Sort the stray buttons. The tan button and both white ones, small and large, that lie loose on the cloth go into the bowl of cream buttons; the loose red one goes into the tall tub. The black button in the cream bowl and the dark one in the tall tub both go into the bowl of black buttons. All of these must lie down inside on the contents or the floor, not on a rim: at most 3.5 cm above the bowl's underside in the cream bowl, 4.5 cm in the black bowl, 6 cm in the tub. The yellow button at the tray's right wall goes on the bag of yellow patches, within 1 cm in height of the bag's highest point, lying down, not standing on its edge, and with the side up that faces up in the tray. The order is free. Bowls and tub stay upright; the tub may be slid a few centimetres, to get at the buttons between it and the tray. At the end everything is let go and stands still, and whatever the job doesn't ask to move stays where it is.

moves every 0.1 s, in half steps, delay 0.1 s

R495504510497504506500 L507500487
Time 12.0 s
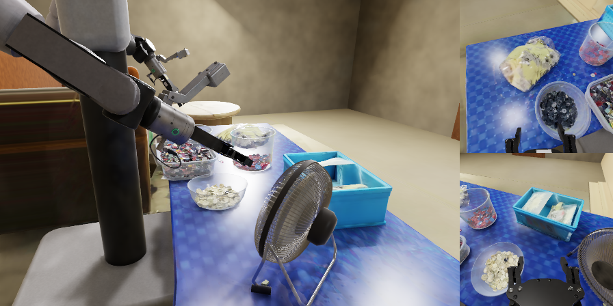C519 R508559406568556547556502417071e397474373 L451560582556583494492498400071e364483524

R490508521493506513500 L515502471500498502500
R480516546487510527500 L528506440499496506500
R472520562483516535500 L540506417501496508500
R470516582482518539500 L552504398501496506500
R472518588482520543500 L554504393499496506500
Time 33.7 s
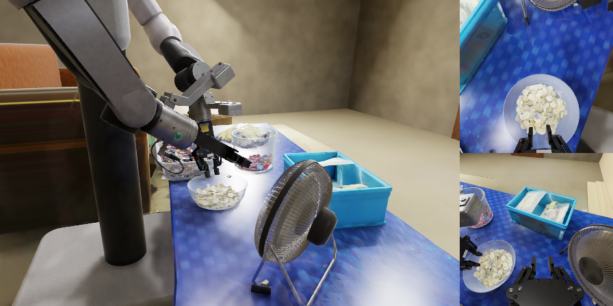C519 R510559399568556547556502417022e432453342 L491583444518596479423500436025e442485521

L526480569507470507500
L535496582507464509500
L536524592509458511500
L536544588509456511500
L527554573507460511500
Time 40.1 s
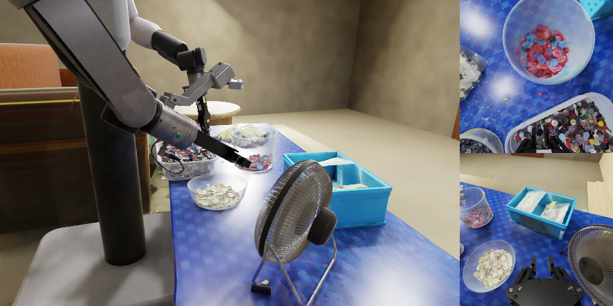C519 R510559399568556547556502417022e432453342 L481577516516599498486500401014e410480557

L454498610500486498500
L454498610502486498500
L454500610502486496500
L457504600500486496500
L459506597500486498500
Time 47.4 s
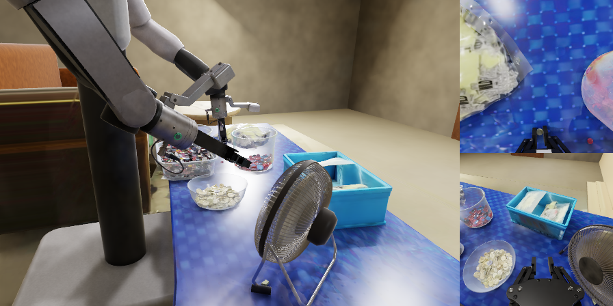C519 R510559399568556547556502417022e432453342 L497599534510599505517503401012e427485543

L503454486496514496500
L501458472496518496500
L496462439498526496500
L494462417499532494500
L491462397497536494500
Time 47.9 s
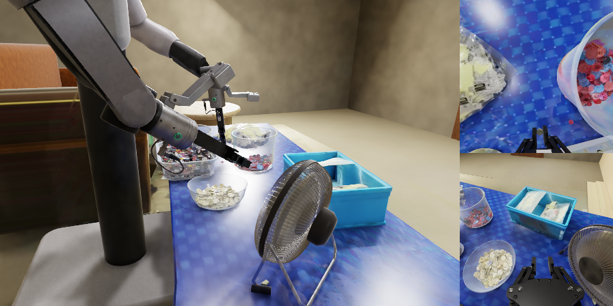C519 R510559399568556547556502417022e432453342 L497588526513599501501501400012e422484548

L490460395499538494500
L488458390497538494500
L488458388497538494500
L490462391499538494500
L492464387497538492500
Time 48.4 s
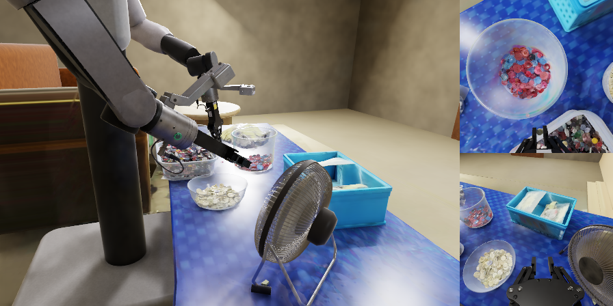C519 R510559399568556547556502417022e432453342 L493580502517598495471500404012e421484548

L492472387495538493500
L491478385494540495500
L493484385497540494500
L491488385495538493500
L488490386494538495500
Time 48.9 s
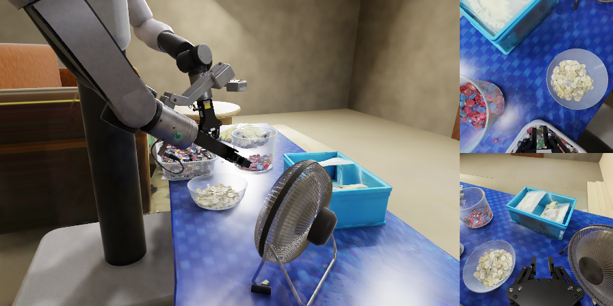C519 R510559399568556547556502417022e432453342 L490574470519597484437500422012e430485540

L492490391496538496500
L495504397497538494500
L499518405495538493500
L504548430496538496500
L513572449496536496500
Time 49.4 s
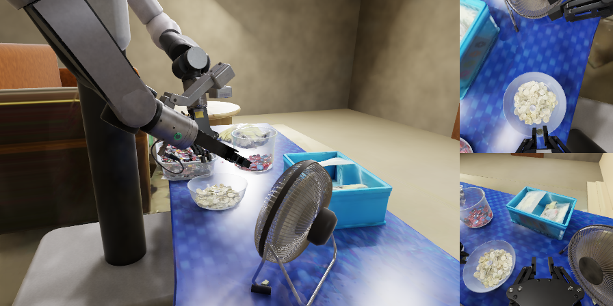C519 R510559399568556547556502417022e432453342 L487575445516595474416499445012e442483529

L514574475500530496500
L513564485500524496500
L511544493500512498500
L506528501
L502512498500500500514e489508489
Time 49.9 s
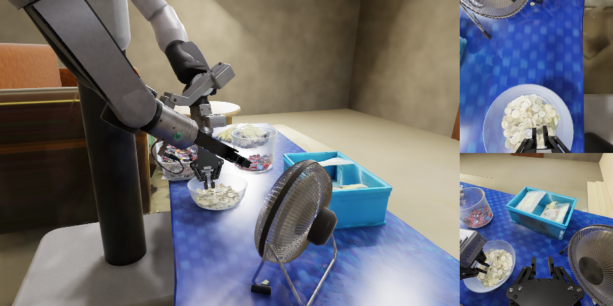C519 R510559399568556547556502417022e432453342 L489592437512594468406501467012e449480514

L500502498500500500509e490508497
L498498498500498502505
hold
hold
hold
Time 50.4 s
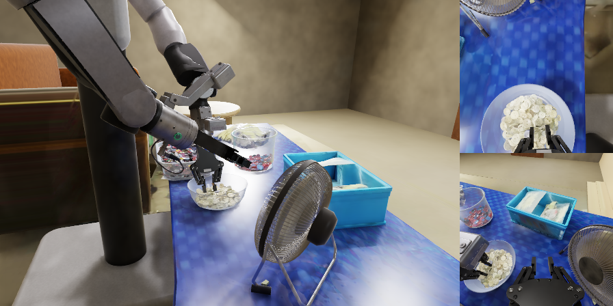C519 R510559399568556547556502417022e432453342 L489593437512594468406501467021e447482513

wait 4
L500486504
L497472510502502500500
L493452528506502503500
L488436539510500503500
L480436560510502501500
L467442575510502503500e480492587
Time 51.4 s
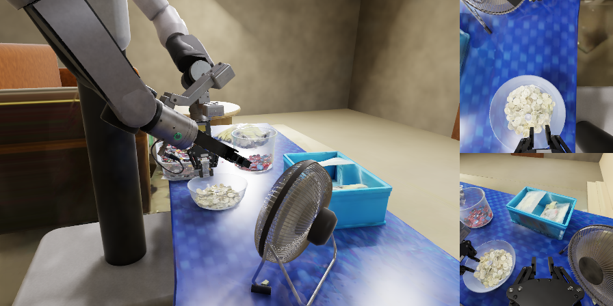C519 R510559399568556547556502417022e432453342 L486582443509596474405500468021e449479524

L461460593512500503500e470492586
L454472590510500505500
L455496594512502505500
L457512594512502503500
L465522573512502501500
